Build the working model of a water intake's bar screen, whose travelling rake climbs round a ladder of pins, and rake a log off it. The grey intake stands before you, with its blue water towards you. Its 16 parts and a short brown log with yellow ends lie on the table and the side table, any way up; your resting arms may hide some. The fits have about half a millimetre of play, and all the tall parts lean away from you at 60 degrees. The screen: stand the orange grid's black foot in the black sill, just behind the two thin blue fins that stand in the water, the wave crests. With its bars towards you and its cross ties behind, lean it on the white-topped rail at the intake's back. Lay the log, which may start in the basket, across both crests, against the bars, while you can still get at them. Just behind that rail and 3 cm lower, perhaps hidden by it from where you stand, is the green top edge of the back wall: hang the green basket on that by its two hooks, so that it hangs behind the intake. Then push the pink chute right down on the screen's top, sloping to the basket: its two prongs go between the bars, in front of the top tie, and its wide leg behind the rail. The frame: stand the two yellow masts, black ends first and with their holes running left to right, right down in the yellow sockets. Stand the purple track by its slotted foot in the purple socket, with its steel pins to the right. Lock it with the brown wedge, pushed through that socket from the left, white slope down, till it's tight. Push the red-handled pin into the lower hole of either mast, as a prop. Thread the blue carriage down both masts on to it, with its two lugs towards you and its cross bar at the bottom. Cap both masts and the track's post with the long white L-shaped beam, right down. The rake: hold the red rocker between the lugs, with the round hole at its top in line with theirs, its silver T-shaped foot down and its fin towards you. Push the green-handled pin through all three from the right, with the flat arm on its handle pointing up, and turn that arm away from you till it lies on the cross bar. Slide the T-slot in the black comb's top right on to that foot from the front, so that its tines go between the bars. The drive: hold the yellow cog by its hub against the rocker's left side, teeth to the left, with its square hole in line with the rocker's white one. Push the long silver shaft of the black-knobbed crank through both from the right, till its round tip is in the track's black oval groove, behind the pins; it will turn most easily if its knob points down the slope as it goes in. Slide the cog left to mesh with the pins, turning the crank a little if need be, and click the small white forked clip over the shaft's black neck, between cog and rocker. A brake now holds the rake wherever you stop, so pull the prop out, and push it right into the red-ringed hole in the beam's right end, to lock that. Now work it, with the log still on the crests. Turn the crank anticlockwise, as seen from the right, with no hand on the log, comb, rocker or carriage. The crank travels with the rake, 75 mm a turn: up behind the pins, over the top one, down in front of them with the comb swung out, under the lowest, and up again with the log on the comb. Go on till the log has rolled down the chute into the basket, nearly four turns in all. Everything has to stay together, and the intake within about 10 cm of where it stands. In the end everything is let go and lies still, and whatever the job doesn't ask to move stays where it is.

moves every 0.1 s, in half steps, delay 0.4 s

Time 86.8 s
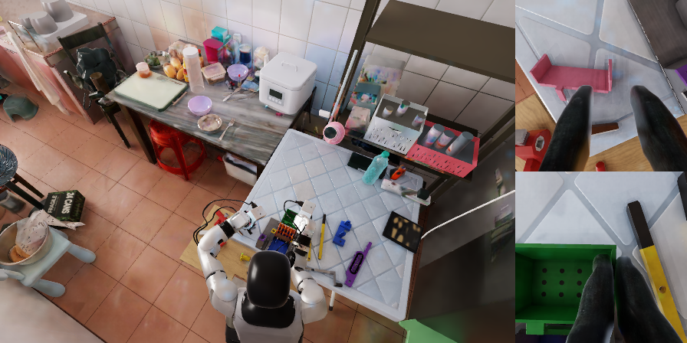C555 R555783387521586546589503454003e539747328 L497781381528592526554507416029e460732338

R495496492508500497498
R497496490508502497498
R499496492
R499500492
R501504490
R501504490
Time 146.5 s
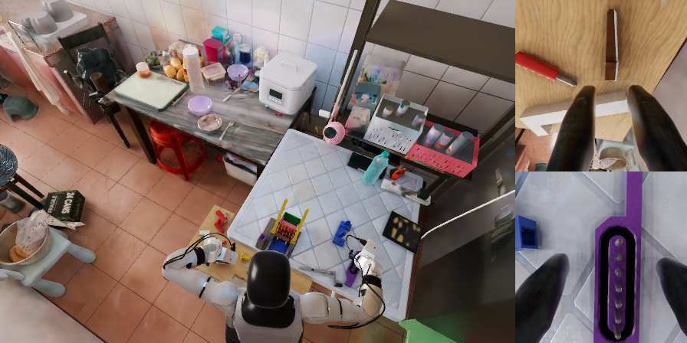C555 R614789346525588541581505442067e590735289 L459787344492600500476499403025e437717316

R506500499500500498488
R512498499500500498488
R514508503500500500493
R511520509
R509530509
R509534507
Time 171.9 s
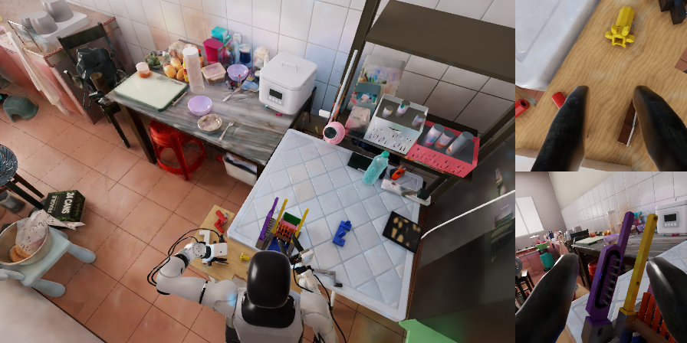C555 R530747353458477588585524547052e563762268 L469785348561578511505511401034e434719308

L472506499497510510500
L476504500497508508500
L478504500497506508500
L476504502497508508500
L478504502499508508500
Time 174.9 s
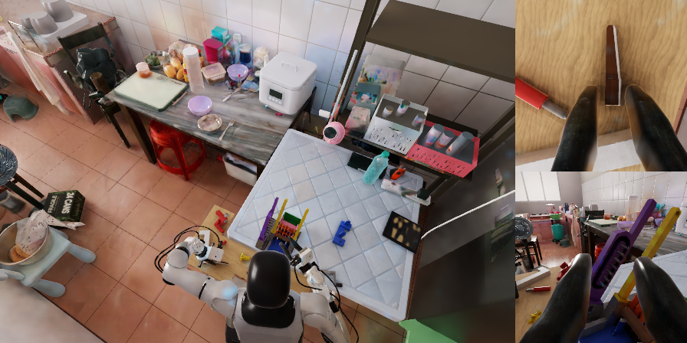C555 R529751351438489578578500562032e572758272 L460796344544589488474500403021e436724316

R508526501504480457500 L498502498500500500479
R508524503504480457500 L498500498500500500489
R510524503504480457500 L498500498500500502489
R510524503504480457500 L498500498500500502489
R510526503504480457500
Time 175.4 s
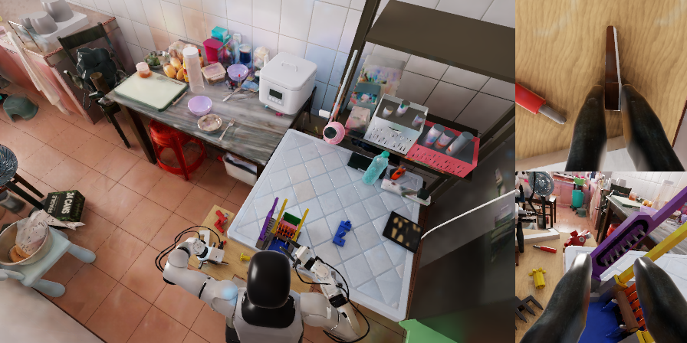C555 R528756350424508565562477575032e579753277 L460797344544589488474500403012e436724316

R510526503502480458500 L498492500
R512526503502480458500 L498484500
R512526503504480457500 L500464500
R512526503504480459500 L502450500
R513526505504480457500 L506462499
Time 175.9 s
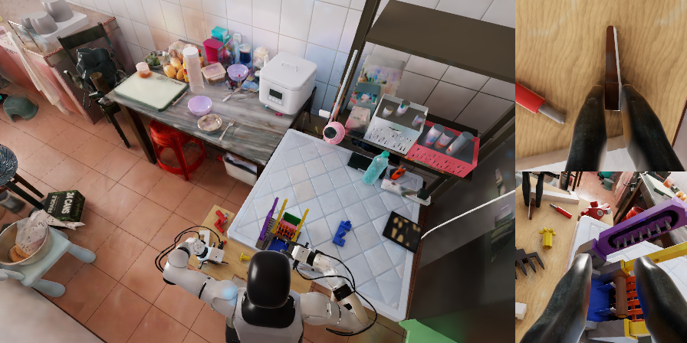C555 R528761349419530550536458583032e585747284 L460797344544589489475500403012e436724316

R515524507504482457500 L510484499
R515524507504482457500 L508496501
R514524505504480457500 L506496503
R513522505506480457500 L506496503
R514522505506480457500 L506496503
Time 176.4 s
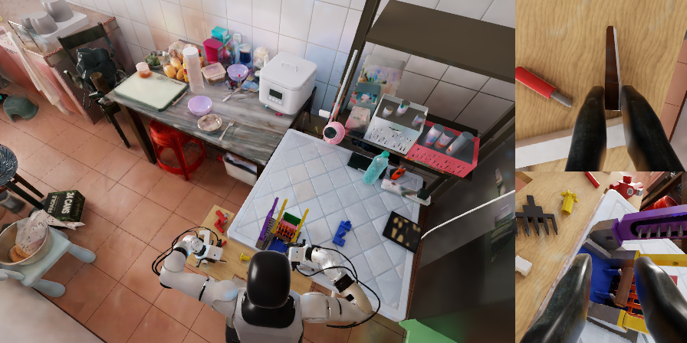C555 R528766348424553536506450586032e587742292 L459791344542590489475500403012e435720313

R514522505506480457500 L504496502
R517522506506480457500 L504498502
R517522506506482457500
R513520507506482457500
R513518509508480457500
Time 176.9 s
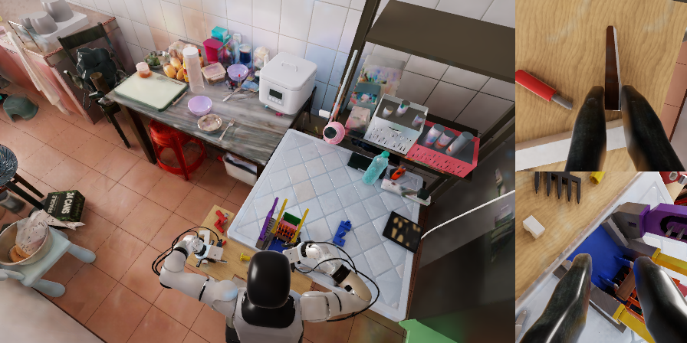C555 R529771347437574525474450583032e587738300 L459790344543590488475500403012e435720313

R513518509508480457500
R515518511508482459500
R513518511508482459500
R513516511508480459500
R513516513508480457500
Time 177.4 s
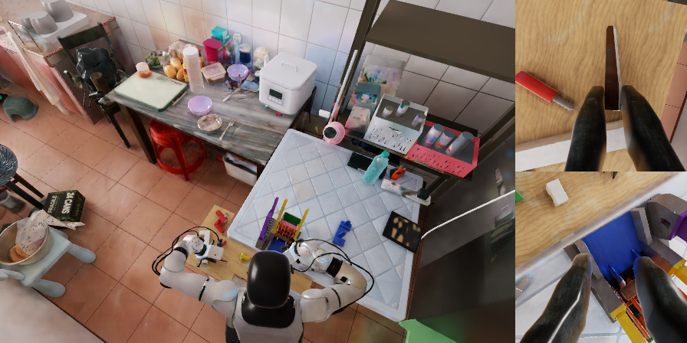C555 R531777346459590517445461574032e584737309 L460790344543589488474500403012e435720313

R513508515507490471500
R514508517508492473500e485478530
R514508517507490471500e481472532
R509506515508492475500
R509510511506490475500
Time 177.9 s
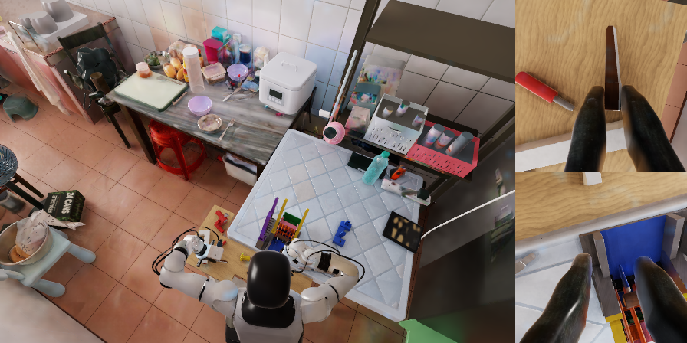C555 R532781344484598514423478560032e579736317 L460790344543589488474500403012e435720313

R509508515509488471500
R508504519510490473500e471474531
R508498519509496485500e482474522
R507496515505504493500
R503498510
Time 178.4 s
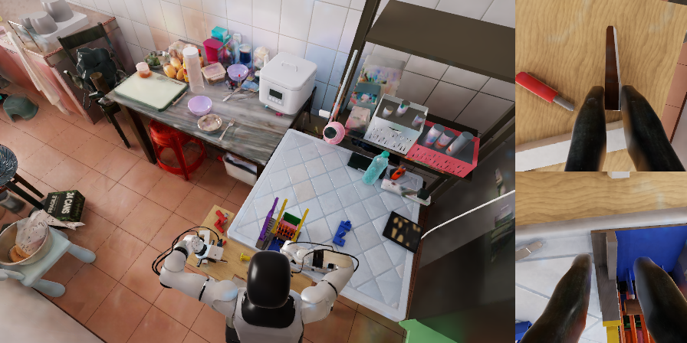C555 R533784344501599515414493550032e575733323 L460790344543589488474500403012e435720313

R499494514504504502500
R500492516504504502500
R499492514
R499492510
R499496506
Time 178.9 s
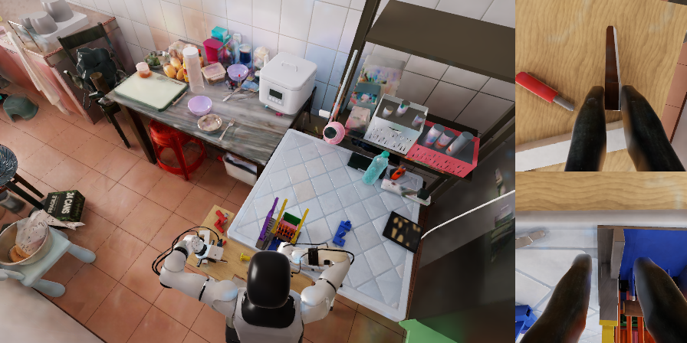C555 R534786345510598517411501546032e572731326 L460790344543589488474500403012e435720313

R498498504
R500498502
hold
hold
hold
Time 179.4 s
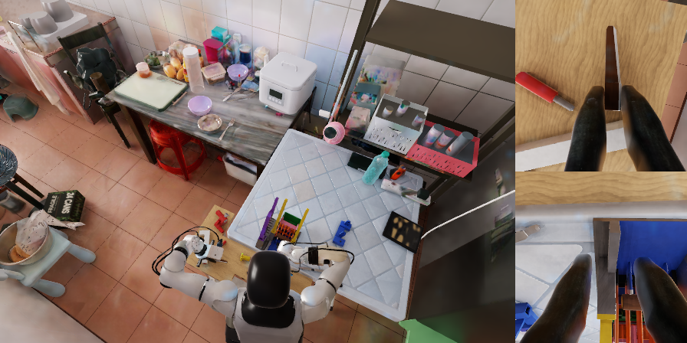C555 R534785346510598519412500547032e572731326 L460790344543589488474500403012e435720313

R500512502500500500495 L513490515511504493490
R500526504500498500495 L527480528525508488490
R503534506 L538474541535510485490
R505536506 L540476542537510484490
R503528508e494496505 L540482544539510484490
R503524506e493492507 L542488544539512482490
R504516500500500500478 L542492542539512482490
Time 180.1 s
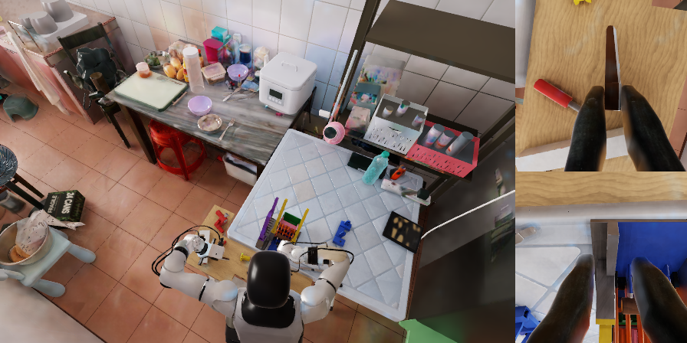C555 R534787347509598518412500548028e572731326 L463788347548588495472509404012e435720313

R503512494498502500478 L538494545539510484490
R502506498500500500491 L537492547539510484490
R500504498 L539492547539510484490
R500504498 L537492547539510484490
R500504498 L537494547539510484490
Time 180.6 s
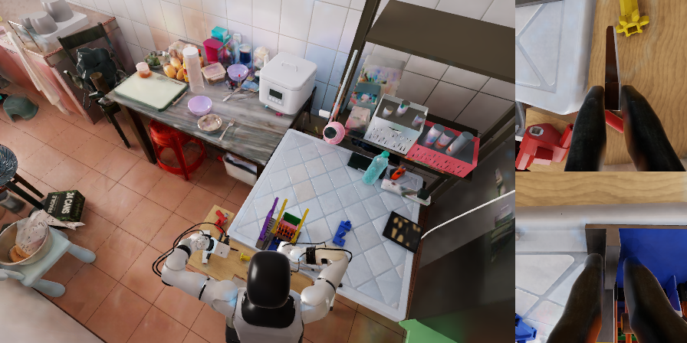C555 R535791348510598520411499546012e571731327 L473784357560579514468540414012e436722315

R500504498 L535498547539510484490
R500504498e496490504 L530500543537508486490
R500504498e497490506 L519500532527504489490
R500504498 L516500523521504492490
R500504498 L516502517518502494490
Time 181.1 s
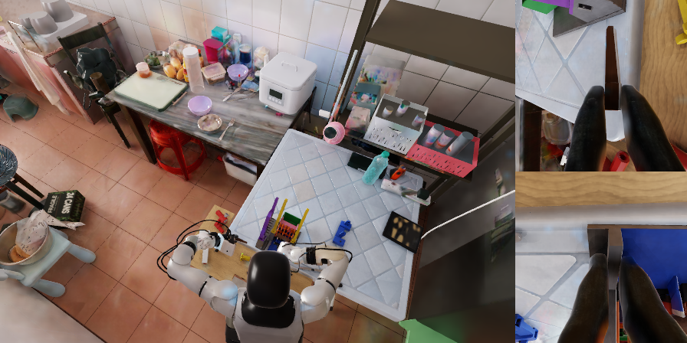C555 R535791348510598520412499547008e571731327 L483783366571564529469566431012e439726320

L515504513516502497490
L513504513512502497490
L513504511510502497490
L511502511510500497490
L509502509512500497490
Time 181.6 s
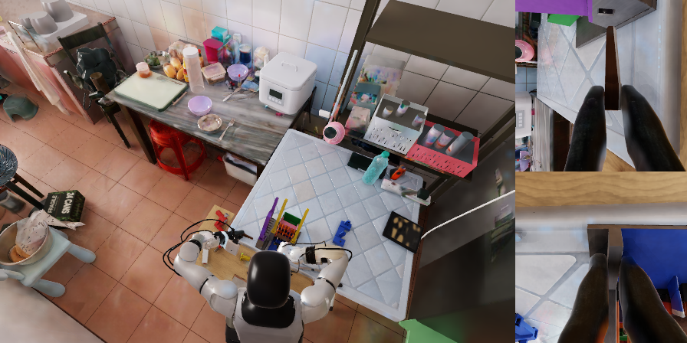C555 R535791348510598520412499547008e570730328 L489784371577552536472579445012e442732324

L509502509510500497490
L505502508506500499490
L499500506
L496500504
L496498502
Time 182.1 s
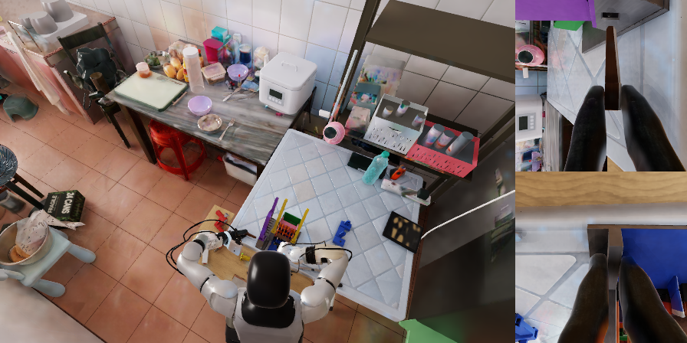C555 R535791348510598520412499547008e570730328 L492785373579548538474583451012e444734326

L498498502
hold
L496498502
hold
hold
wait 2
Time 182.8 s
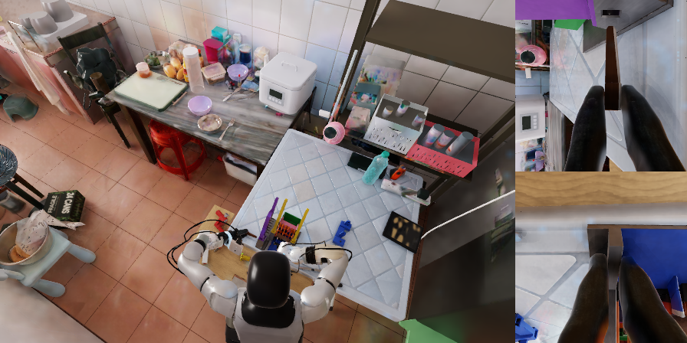C555 R535791348510598520412499547008e570730328 L493785373579547539474584453012e444735326

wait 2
L506498497502500500490
L514496495504500502490
L514496495
L512498495
L510500497
L510500497
L510500497
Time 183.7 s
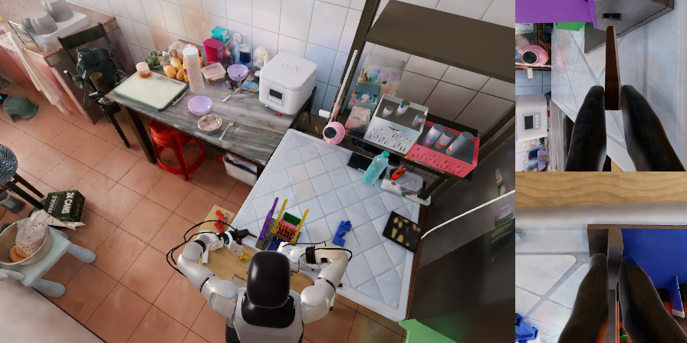C555 R535791348510598520412499547008e570730328 L493785373579546540474585454012e444734326

L510500497
L508500497
L510500497
L510500495
L511500493
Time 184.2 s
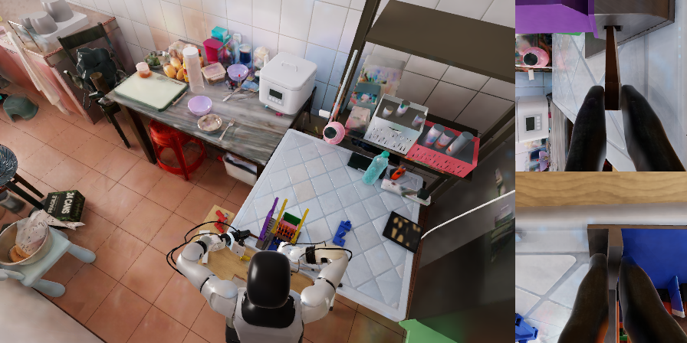C555 R535791348510598520412499547008e570730328 L495785372579546540473585454012e443734325

L511498493
L515498493
L513500493
L513500493
L512500495
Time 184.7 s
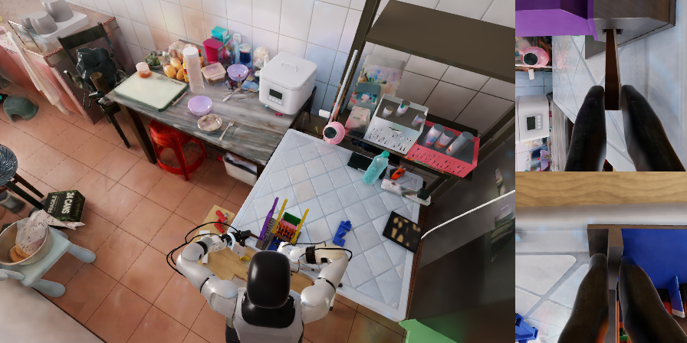C555 R535791348510598520412499547008e570730328 L496785372578547541473585455012e443734325

L512500495
L510500495
L510498495
L506498497
L506500497
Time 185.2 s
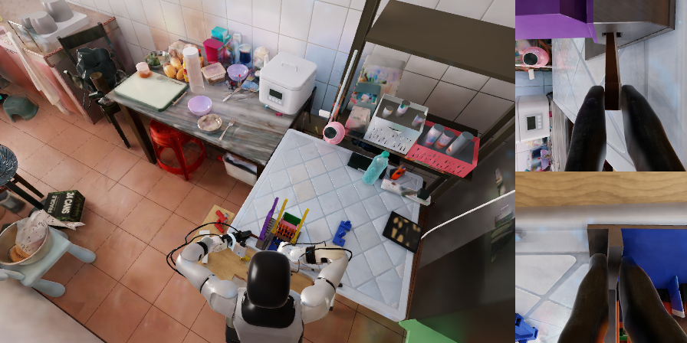C555 R535791348510598520412499547008e570730328 L496785371578547541473585455012e443734325

L504498498
hold
hold
hold
hold
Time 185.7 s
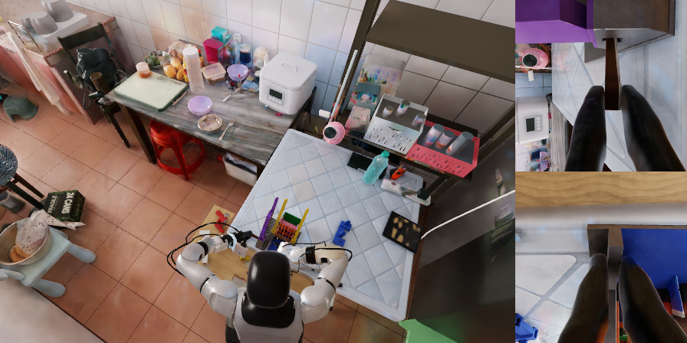C555 R535791348510598520412499547008e570730328 L497785371579547540473585454012e443734325

L506500497
R498502500 L509502493500502498490
L513502493
L513502491
L515502491
L513502491
L513504491
L513504491
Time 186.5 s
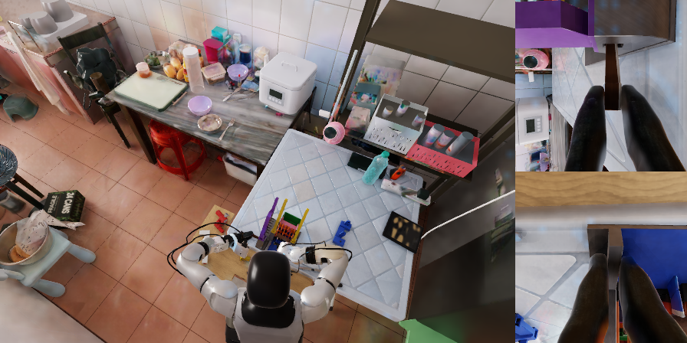C555 R535791348510598520412499547008e570730328 L498785371579546540473585455012e444734325

L513504489
L513504489
R494502503500498502500 L517504486498502498490
R490500503502498504500 L520502482496506496490
R484498505503496506500 L526502477493510495490
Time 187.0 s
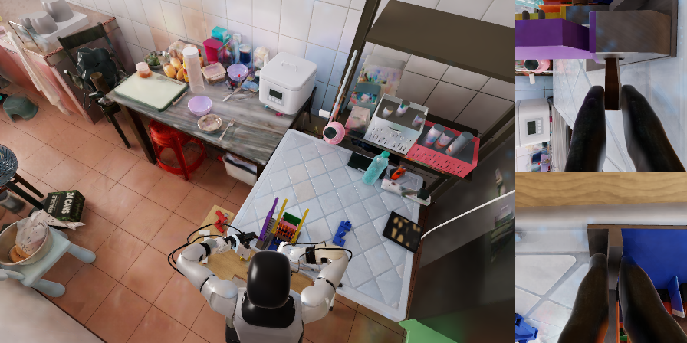C555 R535791348510598520412499547008e570730328 L501784369579546540473585455012e444734325

R481494508505496508500 L534502473493512493490
R475494510507494509500 L539500468493514493490
R469490515507492511500 L547500461491518491490
R473492513507494509500 L545500462491516491490
R473492513507494509500 L543500464493516491490
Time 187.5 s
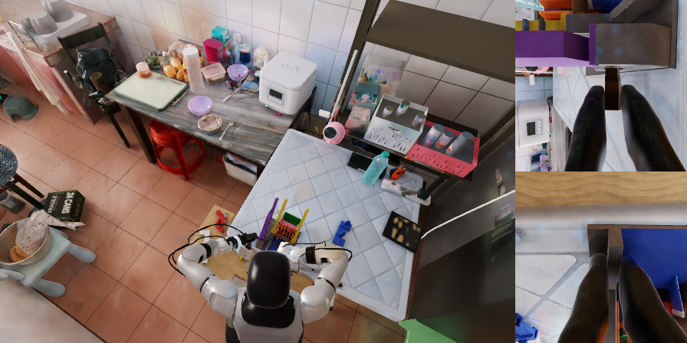C555 R535791348510598520412499547008e570730328 L502785369579546540474585455012e444734326

R481494510505496508500 L531500471495512492490
R485496507505496506500 L524502478496510496490
R488498505502498504500 L518502482496508496490
R488498505503498506500 L518502482496508496490
R490500503502498504500 L513502485498506498490
R492500503 L509502489
R494502501500500502500 L505502491498504500490
R496502498 L501502494500502500490
R500504498498500500500 L498502498500500502490
R500504498 L496502498
R500504498 L496502498
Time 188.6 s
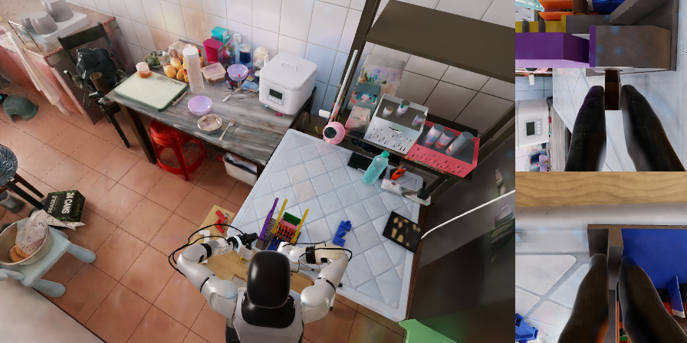C555 R535791348510598520412499547008e570730328 L503785369579546540474585454012e444734326

L498504498
L498504498
L496502498
L498502498
L498502498
L498502498
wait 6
R500502498 L498502500500498500514
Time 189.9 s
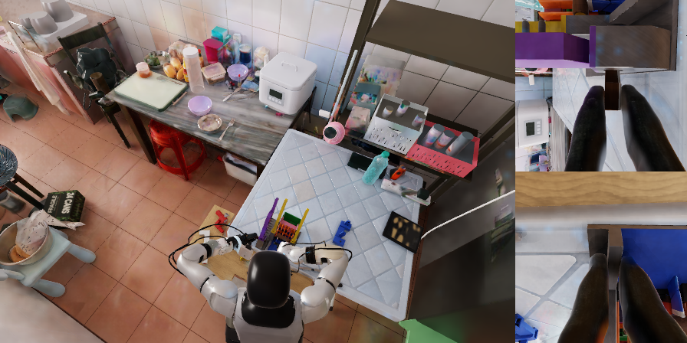C555 R535791348510598520412499547008e570730328 L503785369579546540474585454012e444734325

R498500498 L498502500500498500512
R498500500500500500515 L490496497500498502509
R498500498500500500515 L479490494
R500488496500500500510 L471486489
R499478494 L472482485
R497468492 L472480483
R497462494 L472478483
R497456492e501466506 L475486488492492499516
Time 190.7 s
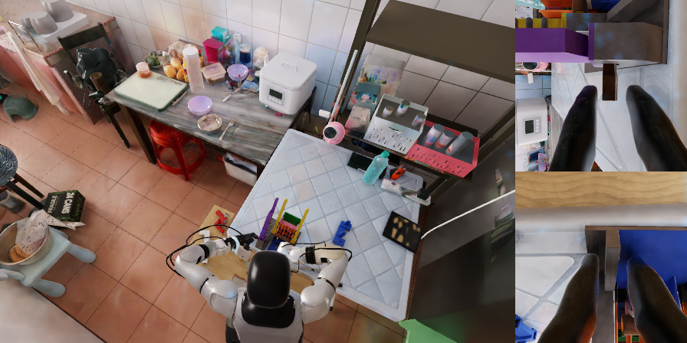C555 R534791348509598520412499547021e570730328 L500784367579547540474584453023e442732324

R497454490e499460506 L480496496484480498516
R513446491502498498540 L480504500474470498509
R531440491502494496540 L474508504472464501500
R538428496506492495540 L474510502472466503500
R534426499506488497522 L478508502476470500500
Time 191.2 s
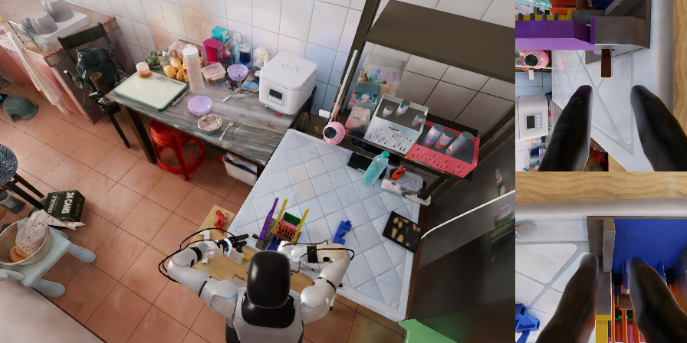C555 R533784347508597521411497546022e572725327 L493780363578548541474583451034e438728319

R534428499506488497509 L480508502478472500500
R536428499506488495500e528444451 L478508502478474502500
R536428501506490495500e525448447 L478508502478474502500
R538434498504490496500 L478508502478474502500
R553460503500496496500 L478510502478472502500
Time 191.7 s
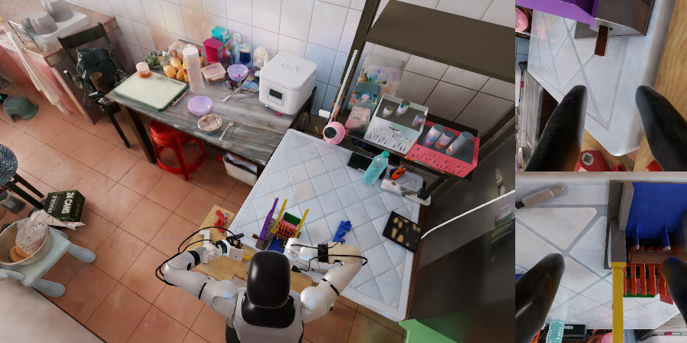C555 R541770347509596526410497544076e578714322 L487781363568557547487572432039e436725315

R568474516504502496500 L476510502478472502500
R572484521504506496500 L478508502478474502500
R573496525506508495500 L478506502480474502500
R577508531505512493500 L478506500480474502500
R581514531505514493500 L478508500478474502500
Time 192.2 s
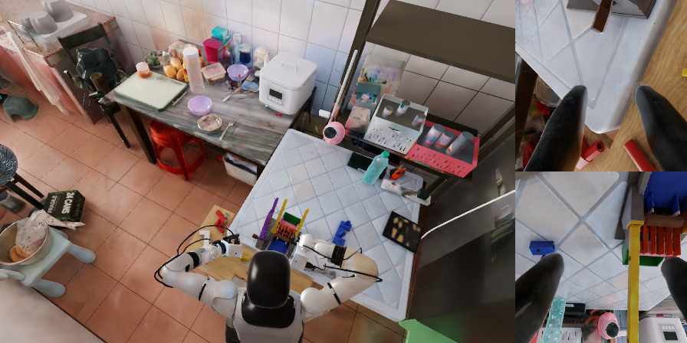C555 R551756348511594531408497539076e584705310 L483783363558565549500560420039e435723314

R583516530505514493500 L478508500478474502500
R585518528505514491500 L478508500478474502500
R585518528505514491500 L476510498478474502500
R579532527503512490500 L476510498478474502500
R572546523503508490500 L476508498478474502500
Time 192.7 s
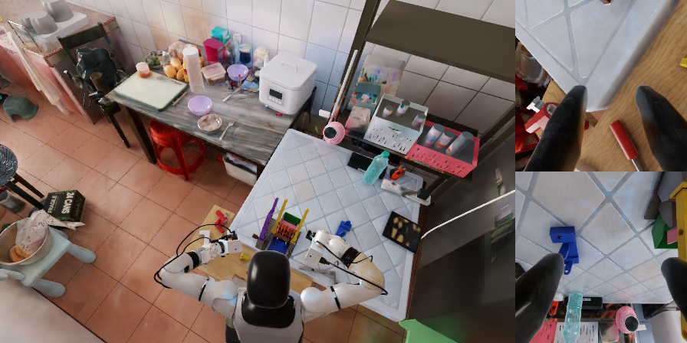C555 R566757353515593533411498546076e587706303 L478784363548573548515548413039e435722313

R564554520503506488500 L476508500478476502500
R556558517503502486500 L476508498478476502500
R548564518503500486500 L476508500478474504500
R546568516501500486500 L478508500478474504500
R546564516501500486500 L478508500478476502500
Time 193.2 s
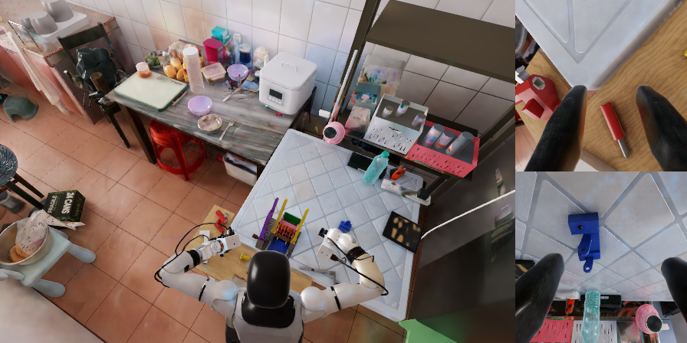C555 R581765358521592533415501552076e587708304 L474785363539580544531534411039e435721313

R543556514503502486500 L478508500480478502500
R539546510503502486500 L482506500484480501500
R533536509503502488500 L486506499486484503500
R531526507501500490500 L488504501488488503500
R525512506501502492500 L492502503494492503500
